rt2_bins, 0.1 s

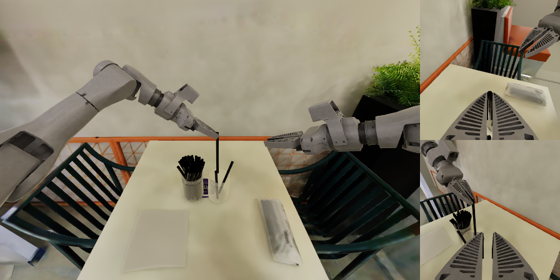R 531 -183 330, 57 65 -50, 75 -66 -1, 19. L 603 6 313, 15 -76 -63, -96 -26 8, 8. Base. Camera 46 23 660, 83 0 -56, 1 -100 0

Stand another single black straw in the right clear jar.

0 128 128 128 128 128 128 214 123 127 96 128 130 128 243 128 128 128
